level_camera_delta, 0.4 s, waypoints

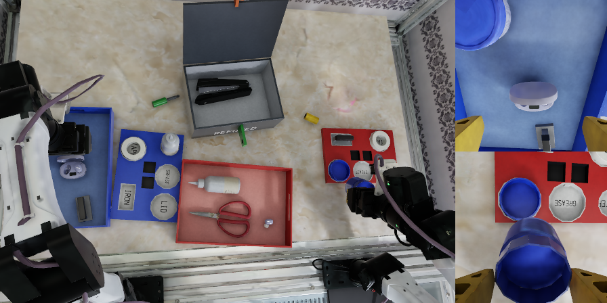R 484 734 74, 11 92 38, 99 -14 4, 54. L -223 749 164, -1 100 0, 100 1 9, 72. Camera 860, 18 96 22, 98 -19 0

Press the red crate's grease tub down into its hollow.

R554509550495485505480 L500500500500500500501
